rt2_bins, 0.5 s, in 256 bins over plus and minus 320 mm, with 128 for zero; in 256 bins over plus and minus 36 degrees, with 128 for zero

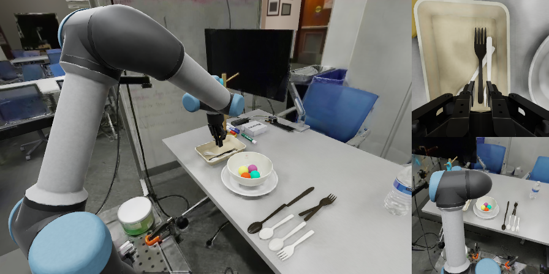R 569 352 80, 6 -7 -100, -5 -100 7, 18. Camera 94 -324 575, 45 75 -49, 84 -54 -5

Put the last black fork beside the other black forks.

0 135 126 118 128 128 128 202
